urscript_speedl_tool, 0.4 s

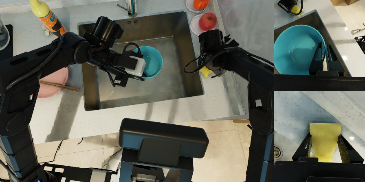R 313 702 244, 37 89 27, 65 -4 -75, 50. L 15 553 149, 76 61 -20, -31 8 -95, 6. Camera 716, 0 98 18, 100 0 0

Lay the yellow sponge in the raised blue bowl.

speedl(in_tool([0.028, -0.003, -0.154, 0.41, 0.13, -0.28]), a=5) # right
rq_move(196) # right
speedl(in_tool([0.000, 0.000, 0.000, 0.00, 0.00, 0.00]), a=5) # left
rq_move(255) # left
